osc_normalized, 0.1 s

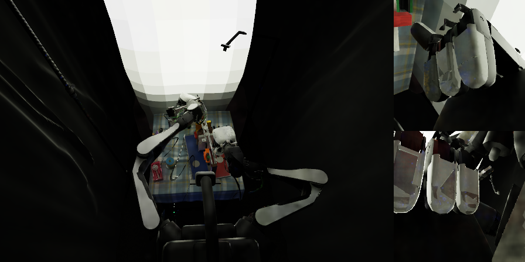R 362 -74 222, 16 57 -81, -98 3 -18, 18, tips 41 96 69, 45 57 80, 26 79 3, 39 82 -12, 57 74 -22. L 595 69 146, -9 -1 -100, 99 13 -9, 38, tips 22 -104 81, 24 -45 87, 19 -76 14, 35 -76 4, 52 -75 -7. Camera -126 46 1162, 52 -3 -85, -4 -100 1

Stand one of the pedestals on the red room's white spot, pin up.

[0.004, -0.020, -0.041, -0.011, 0.017, -0.011, 1.00, 0.000, 0.000, 0.000, 0.000, 0.000, 0.000, 0.000, 0.000, 0.000, 0.000, 0.000, 0.000, 0.000, 0.000, 0.000, 0.000, 0.000, 0.000, 0.000, 0.000, 0.000, 0.07, 0.000, 0.000, 0.000, 0.000, 0.000, 0.000, 0.000, 0.000, 0.000, 0.000, 0.000, 0.000, 0.000, 0.000, 0.000]
